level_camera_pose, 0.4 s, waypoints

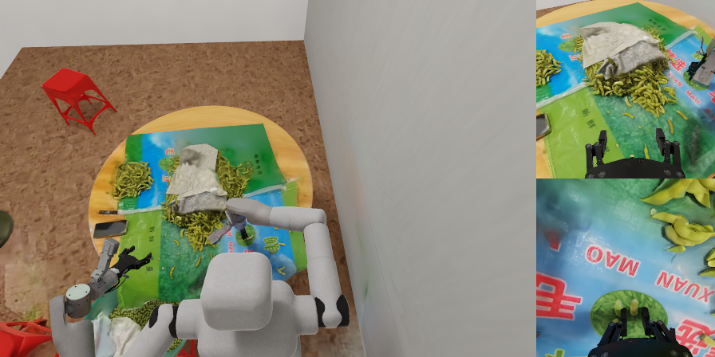R -119 1288 472, 0 100 0, -53 0 85, 21. L -483 1059 314, 31 59 75, 93 -2 -36, 70. Camera 1302, 0 85 52, 100 0 0
R470822368500600500447500585021 L379765328531559575593498464070

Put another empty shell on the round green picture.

R483814358500600500447500585021
